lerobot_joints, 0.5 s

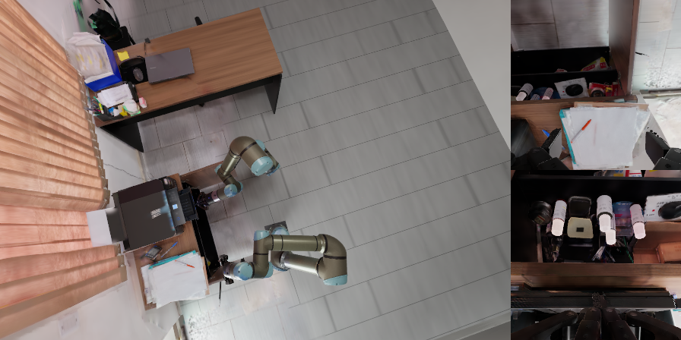R joints 113 -75 138 -211 -108 12, 487 -36 61, 86 5 -51, -5 100 0, 0. L joints 73 -126 113 -103 -82 -14, 375 372 290, 46 3 -89, -1 100 3, 88. Camera 129 156 1727, -5 -19 -98, -97 25 0
{"right_j1.pos": 113.4, "right_j2.pos": -75.2, "right_j3.pos": 138.0, "right_j4.pos": -210.9, "right_j5.pos": -108.1, "right_j6.pos": 11.6, "right_grip.pos": 0, "left_j1.pos": 73.1, "left_j2.pos": -126.2, "left_j3.pos": 112.8, "left_j4.pos": -103.4, "left_j5.pos": -81.6, "left_j6.pos": -14.2, "left_grip.pos": 100}

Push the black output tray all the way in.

{"right_j1.pos": 112.1, "right_j2.pos": -71.0, "right_j3.pos": 134.0, "right_j4.pos": -213.1, "right_j5.pos": -107.5, "right_j6.pos": 10.1, "right_grip.pos": 0, "left_j1.pos": 73.1, "left_j2.pos": -126.2, "left_j3.pos": 112.8, "left_j4.pos": -103.4, "left_j5.pos": -81.6, "left_j6.pos": -14.2, "left_grip.pos": 100}
